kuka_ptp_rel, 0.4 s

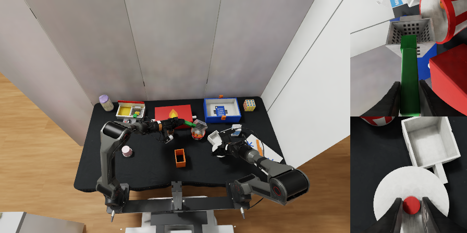R joints 19 66 -19 -4 23 3, 206 -241 93, 38 13 -92, 33 -94 0, 17. L joints -27 119 -56 56 -50 81, 362 -36 135, 34 -89 -32, 17 39 -90, 18. Camera -199 -4 1042, 55 1 -83, -3 -100 -3

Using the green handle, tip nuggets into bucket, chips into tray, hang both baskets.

R: GRIP(0.0)
L: GRIP(0.0)
